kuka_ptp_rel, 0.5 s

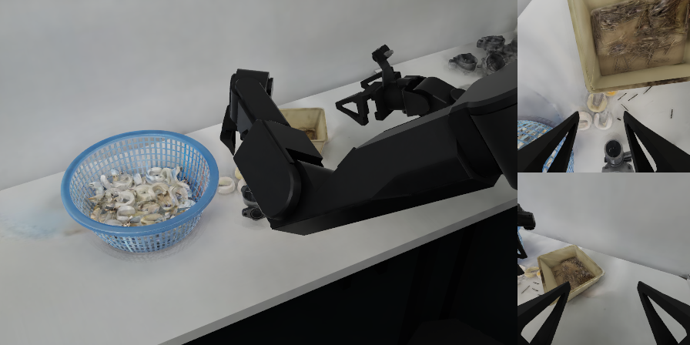R joints 4 5 0 -106 -5 -1 32, 445 -225 113, 94 1 -35, 1 -100 1, 99. L joints 48 -2 -43 53 29 -28 -81, 538 8 61, 11 -10 -99, -86 -51 -5, 64. Camera -98 795 839, 48 -61 -64, -79 -62 0

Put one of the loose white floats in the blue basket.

L: PTP_REL {A1 0.45, A2 0.04, A3 -1.29, A4 -1.80, A5 0.61, A6 -0.29, A7 1.56}
L: GRIP(63.9)
